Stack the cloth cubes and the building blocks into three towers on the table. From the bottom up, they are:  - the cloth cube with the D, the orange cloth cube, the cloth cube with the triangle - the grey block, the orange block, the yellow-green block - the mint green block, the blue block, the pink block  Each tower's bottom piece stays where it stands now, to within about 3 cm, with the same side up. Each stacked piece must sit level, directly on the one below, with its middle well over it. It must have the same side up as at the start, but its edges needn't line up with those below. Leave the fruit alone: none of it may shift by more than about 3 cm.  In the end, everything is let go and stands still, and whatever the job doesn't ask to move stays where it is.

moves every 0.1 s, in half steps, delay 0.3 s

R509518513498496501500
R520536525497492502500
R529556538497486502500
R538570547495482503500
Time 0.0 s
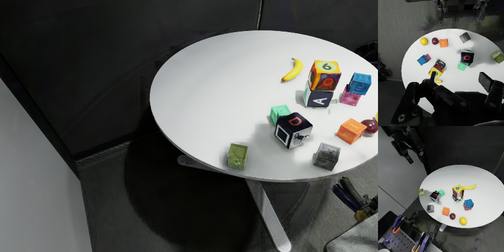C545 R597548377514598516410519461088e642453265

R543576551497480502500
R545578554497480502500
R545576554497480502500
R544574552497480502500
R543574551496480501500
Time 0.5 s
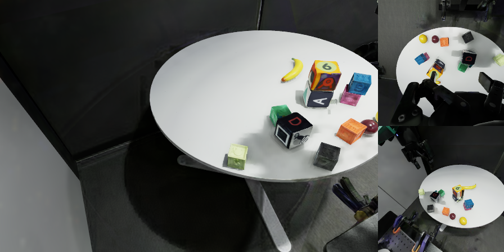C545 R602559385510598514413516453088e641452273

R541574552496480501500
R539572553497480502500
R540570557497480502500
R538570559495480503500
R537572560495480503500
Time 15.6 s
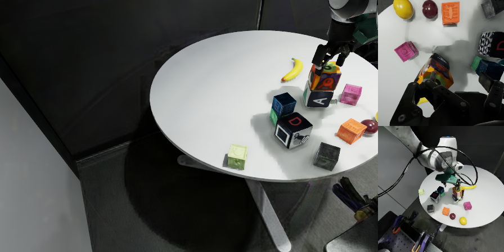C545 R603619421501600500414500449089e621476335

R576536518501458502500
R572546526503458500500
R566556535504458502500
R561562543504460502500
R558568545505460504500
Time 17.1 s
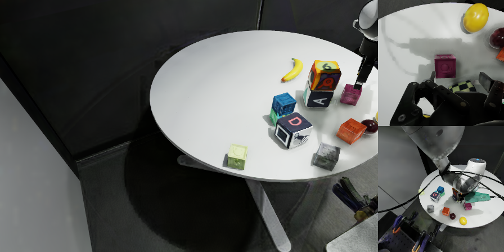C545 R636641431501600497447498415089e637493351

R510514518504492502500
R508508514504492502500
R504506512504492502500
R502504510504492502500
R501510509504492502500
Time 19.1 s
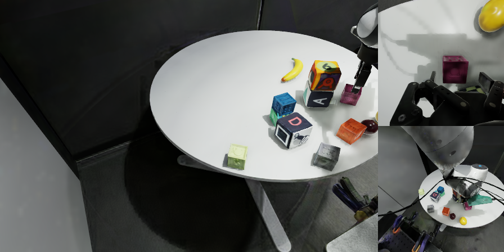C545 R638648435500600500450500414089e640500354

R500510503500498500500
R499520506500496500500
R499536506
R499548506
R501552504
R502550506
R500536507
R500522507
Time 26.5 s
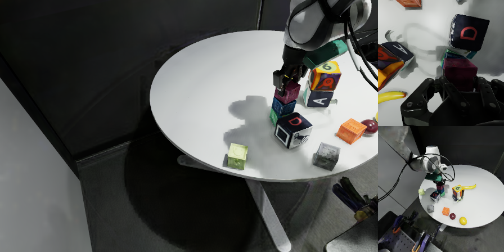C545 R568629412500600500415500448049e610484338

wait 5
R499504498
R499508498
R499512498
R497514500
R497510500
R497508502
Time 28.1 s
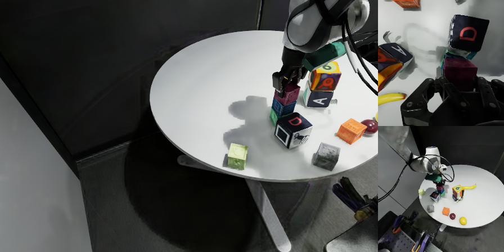C545 R567631412500600500414500448056e609485338

R499470498500500500514
R500448497500502500505
R501426494
R519412485499518498500
R535406473496534498500
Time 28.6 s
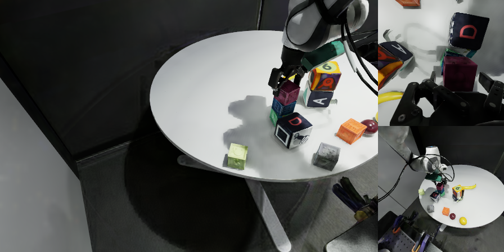C545 R567629413499600501414500449089e610484337

R560416456496546498500
R577430446496550498500
R589450438496552498500
R592464433496552498500
R592480433497552500500
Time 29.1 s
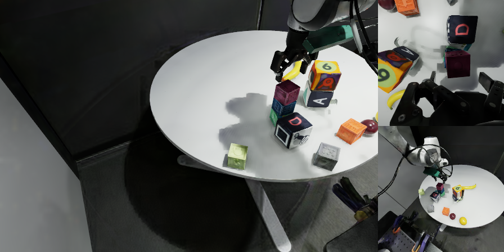C545 R571616413499600501406500467089e613477332

R589490435500552500500
R585500440500552500500
R582508443501550502500
R579516445501550502500
R575522447503550500500
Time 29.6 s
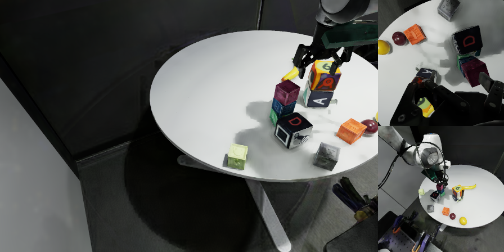C545 R588614405501600499400501501089e617470326

R572530450503552500500
R569534452503552500500
R564540455501552502500
R562546459501550502500
R558558464501550502500
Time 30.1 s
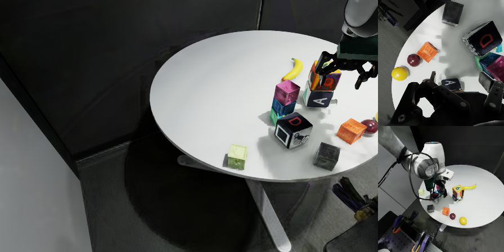C545 R602621398501600499406501534089e619469325

R556566468500552500500
R552574473500552500500
R543572477500548500500
R527558483501536502500
R515552487501530502500
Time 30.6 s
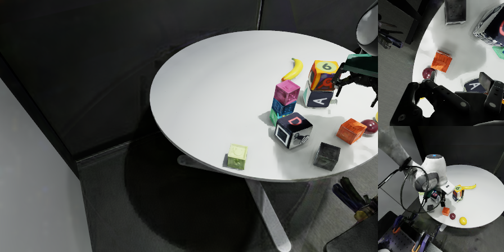C545 R613631392500600499423501564089e619471329

R507544493501526502500
R502538496501524502500
R499534498500520503500
R498530501501516504500
R498524501501512504500
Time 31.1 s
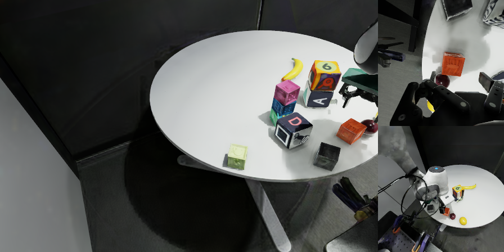C545 R618640389502600500439501579089e618477335

R498518501501508504500
R497512502
R494506502
R494504502
R493510500
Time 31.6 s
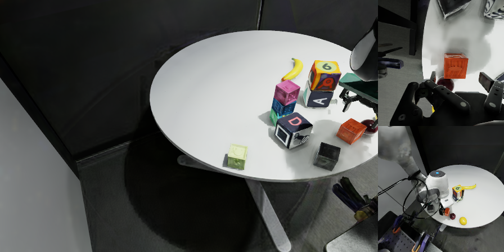C545 R619644389501600499445501583089e618480338

R493516500
R496520501
R497518500
R498514501
R498508501
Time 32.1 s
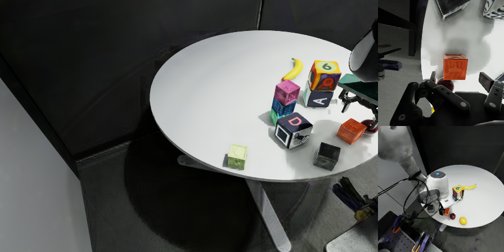C545 R618646389500600500445501584089e619481339

R497504502
R496502501
R496502501
hold
hold
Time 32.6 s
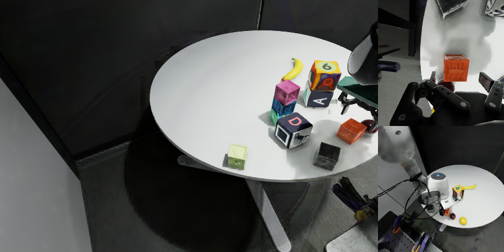C545 R618647389500600500445500584089e619483340

hold
hold
hold
hold
R500510500
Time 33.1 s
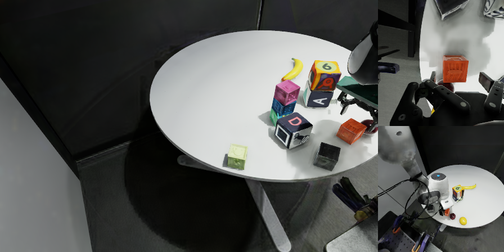C545 R618647389500600500446500584089e620483341

R500522500500496500500
R500538500
R501550502
R502552503
R502552503
R501538504
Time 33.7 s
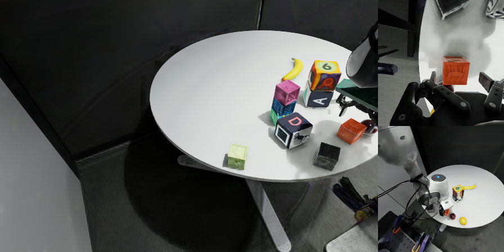C545 R618651389499600500445500583089e620486343

R500526503
R500512503500500500460
R500504503500500500460
R500500503500500500460
R501498502500500500460
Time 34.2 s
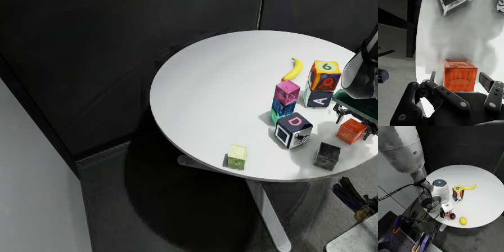C545 R618658389500600500444500583086e620491347

R500498500500500500460
R502500499500500500460
R502500499499500498460
R502500499499500498460
R502500499499500498460
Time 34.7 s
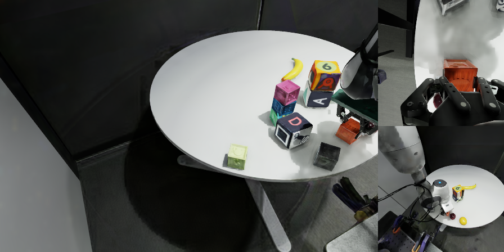C545 R618658389500600500445500583049e620492347

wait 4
R500484497
R500468497
R490442490499496498490
R481418479499490498490
R455394449499484498490
R433378422496478498490
R427386409494478499490
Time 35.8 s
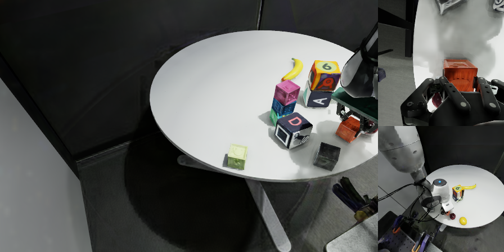C545 R617655391500600501444499583049e619489344

R431400409494480499490
R438420411496484498490
R446438416496488498490
R446460418496490498490
R450474425496490498490
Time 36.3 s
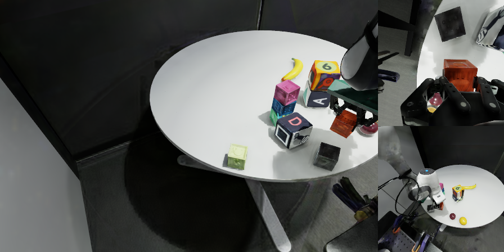C545 R603640381499600502432498573048e613477332

R460482440496494498490
R468494451496494498490
R475502461
R480506468499496498490
R483510473
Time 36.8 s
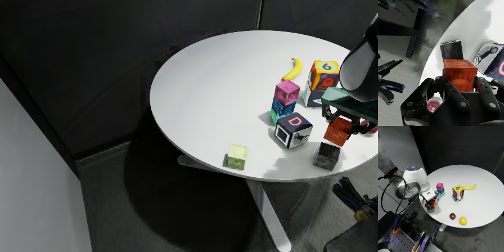C545 R594637370500600500426500568048e609473325

R484512477
R489510481
R492506486
R496502491
R497500492
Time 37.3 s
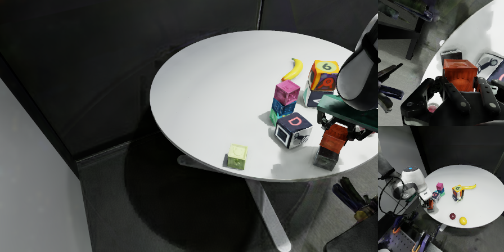C545 R590639366499600499424500565048e607473325

R495498493
R498504494
R501510494
R503516498
R504516499
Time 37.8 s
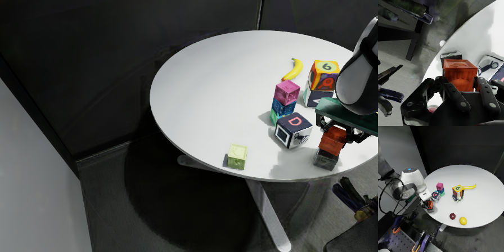C545 R589640365500600499425500566048e606474325

R503512500
R500508503
R498504504
R496502505
R498502504
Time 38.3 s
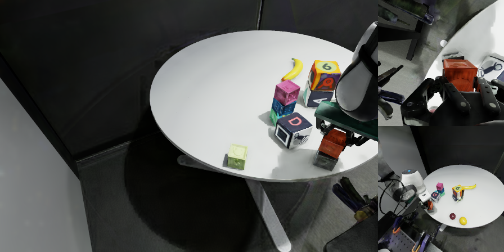C545 R590642364501600500425501566048e605475326

hold
hold
hold
hold
hold
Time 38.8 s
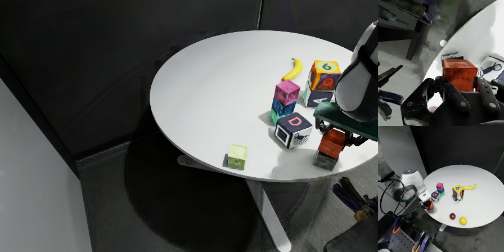C545 R590642365500600500425500566048e605476327

hold
hold
hold
hold
hold
R499506498
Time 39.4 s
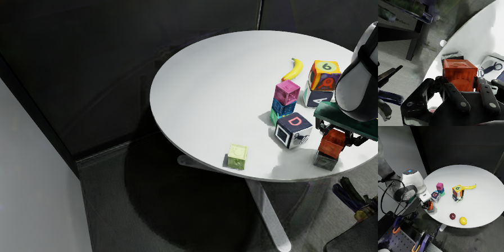C545 R590642365500600500425500567048e605476327

R497512500
R498516501
R500518503
R501516502
R501512502
R501506502500498500540
R500502503500498500540
R501498502500498500540
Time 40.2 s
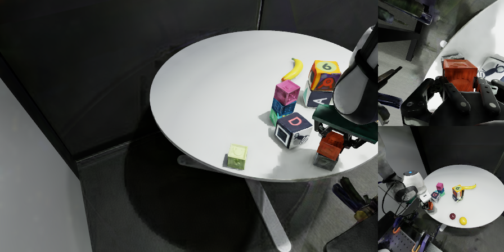C545 R590644365500600499425501567048e605477329

R501496502500498500532
R503482500500498500523
R503468500500498500514
R502444499500498500505
R503422498
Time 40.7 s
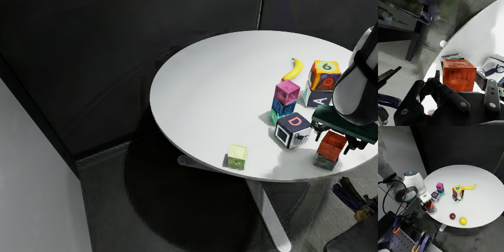C545 R589645365500600499425500566083e605477328

R481408491499492498500
R455402485497488500500
R427420480497484500500
R414440477497484500500
R411462481497486500500
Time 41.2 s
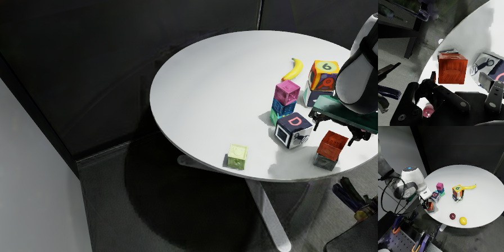C545 R587636368500600501423499564089e606473323

R414480489496486498500
R414492496498486497500
R415500501498486497500
R413512502497486495500
R412520503497486495500
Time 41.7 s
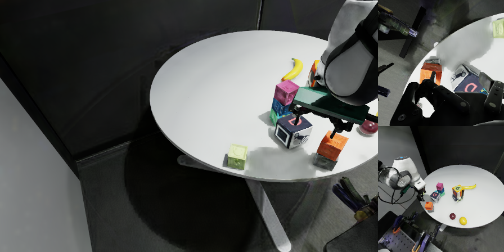C545 R570628366498600501416498555089e603469314

R410526504497486495500
R409530502497486495500
R409534502497484495500
R408536501498484497500
R409540502498484497500
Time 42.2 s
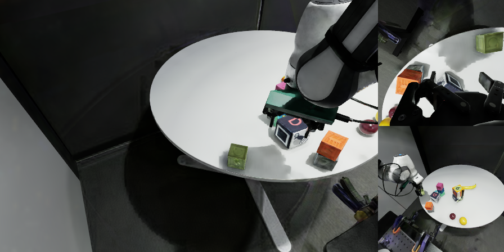C545 R553630367498600501411498546089e596473314

R411544501498486497500
R415546501498486494500
R421546499498486494500
R437538497498490494500
R447536498497492495500
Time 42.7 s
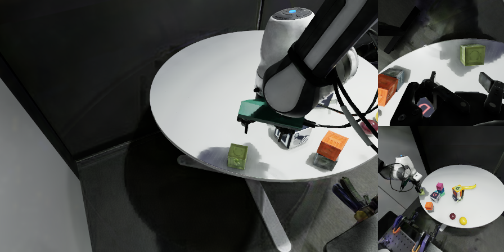C545 R537636368498600501407498537089e588481316

R457530498498492497500
R463526499498492497500
R469522497499494496500
R474520494498494494500
R480516492497494495500
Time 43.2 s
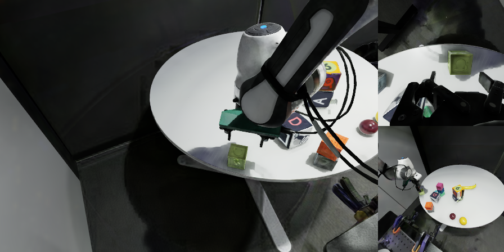C545 R527642369498600501405498531089e582488318

R487510492497496495500
R494508492
R499504491
R500504490
R500508490
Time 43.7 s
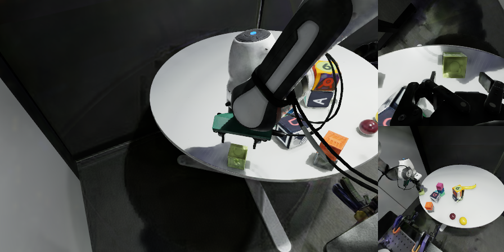C545 R524644370498600501404498530089e580492319

R500514490
R499518491
R499518491
R497514492
R498508494
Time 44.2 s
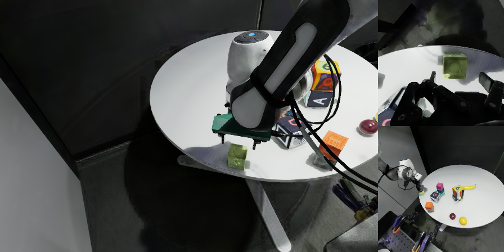C545 R524646369499600500404499529089e580493319

R497504495
R497500495
R498500494
R498500494
R501502494
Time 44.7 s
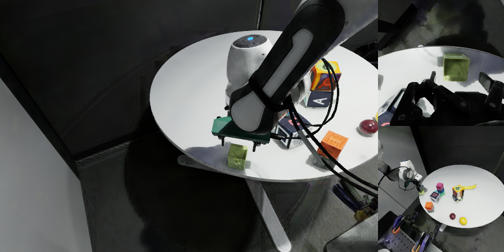C545 R524647369499600500404500529089e579494319

hold
hold
R502500503
hold
hold
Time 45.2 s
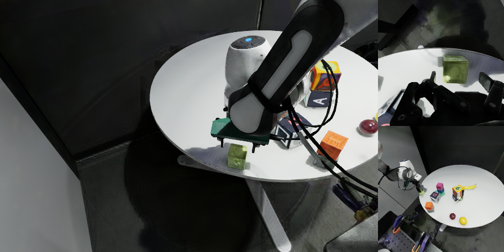C545 R523647368500600499404500528089e579494319

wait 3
R497512502
R495524506
R495540506
R495552506
R493554505
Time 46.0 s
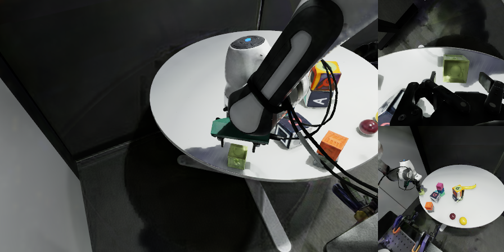C545 R523648368501600500404501528089e578496319

R493552505
R492538506
R490526507503502505500
R487514506502502506460
R489506505502502506460
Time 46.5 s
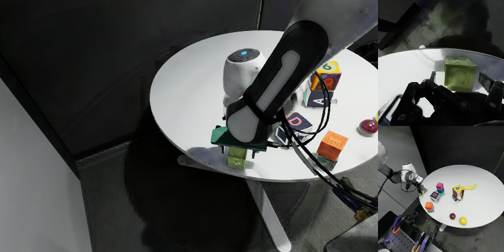C545 R524657368503600499404503528089e576501320

R491502504502502506460
R492500503502502506460
R492500503502502506460
R492500503502502506460
R494502502502502506460
